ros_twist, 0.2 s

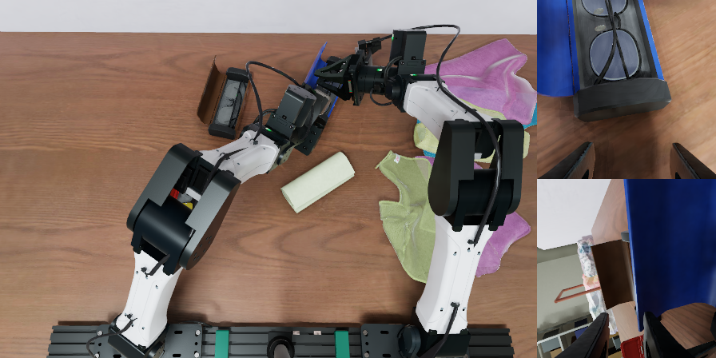R 549 -94 114, 34 87 -36, -24 -29 -93, 22. L 466 -68 35, 54 -43 -72, -59 -81 5, 47. Camera 60 33 796, 34 -1 -94, 0 -100 1

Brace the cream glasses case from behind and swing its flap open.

right_twist: {linear: {x: -0.194, y: -0.034, z: -0.001}, angular: {x: -0.20, y: 0.09, z: -0.05}}
right_gripper: {position: 0.000}
left_twist: {linear: {x: -0.065, y: 0.047, z: 0.044}, angular: {x: -0.15, y: 0.09, z: -0.70}}
left_gripper: {position: 0.002}
